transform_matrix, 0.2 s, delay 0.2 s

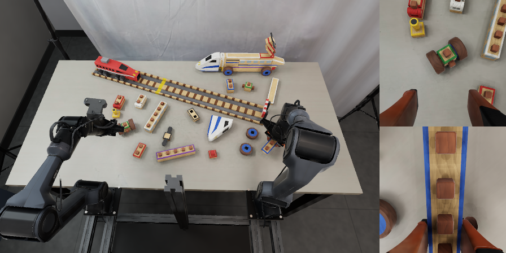R 241 -364 55, 5 -3 -100, -69 -72 -1, 31. L 230 277 167, 50 -5 -86, -11 -99 0, 50. Camera -192 -49 903, 50 3 -86, 3 -100 -2
right matrix: 0.718 -0.694 0.052 0.241 -0.694 -0.720 -0.030 -0.364 0.058 -0.015 -0.998 0.055; gripper: 0.031
left matrix: 0.857 -0.108 0.504 0.230 -0.095 -0.994 -0.052 0.277 0.506 -0.003 -0.862 0.167; gripper: 0.050

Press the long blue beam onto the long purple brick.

right matrix: 0.853 -0.457 0.251 0.274 -0.461 -0.886 -0.045 -0.328 0.243 -0.077 -0.967 0.110; gripper: 0.018
left matrix: 0.856 -0.109 0.505 0.230 -0.097 -0.994 -0.051 0.277 0.507 -0.005 -0.862 0.167; gripper: 0.051
